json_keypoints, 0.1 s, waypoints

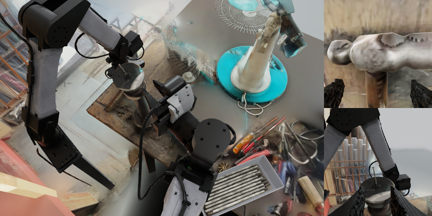R 251 28 391, 7 100 4, 100 -7 4, 30. L 331 290 29, 2 0 -100, 18 -98 0, 75. Camera 84 -183 822, 31 33 -89, 73 -69 0
{"right": {"points": [242.5, -91.3, 386.6, 225.8, 30.1, 390.2, 275.4, 26.7, 392.1]}, "left": {"points": [328.6, 289.6, 148.9, 339.7, 243.3, 28.9, 322.8, 337.0, 29.0]}}

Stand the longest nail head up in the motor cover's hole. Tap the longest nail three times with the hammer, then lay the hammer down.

{"right": {"points": [243.0, -91.9, 388.7, 226.8, 29.5, 393.1, 276.6, 25.8, 395.6]}, "left": {"points": [300.8, 284.6, 139.3, 298.3, 235.5, 19.8, 282.1, 330.1, 19.8]}}
